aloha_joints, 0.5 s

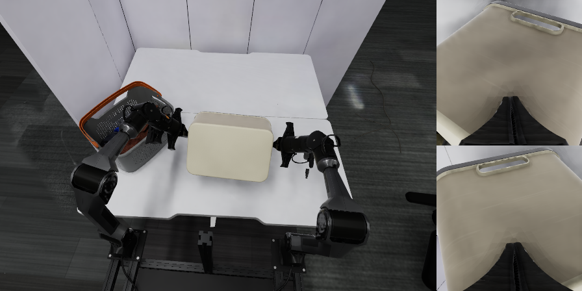R joints -1 80 -62 32 53 72, 337 -236 244, 48 42 -77, -87 11 -49, 0. L joints -15 96 -85 -28 64 -91, 365 110 244, 22 -49 -84, 95 -7 29, 0. Camera -190 -31 987, 57 2 -82, 5 -100 1
[-0.258, 1.683, -1.486, -0.486, 1.117, -1.583, 0.00, -0.020, 1.389, -1.079, 0.558, 0.926, 1.254, 0.00]

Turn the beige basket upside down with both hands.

[-0.266, 1.939, -1.765, -0.554, 1.218, -1.576, 0.00, 0.047, 1.641, -1.273, 0.617, 0.971, 1.237, 0.00]
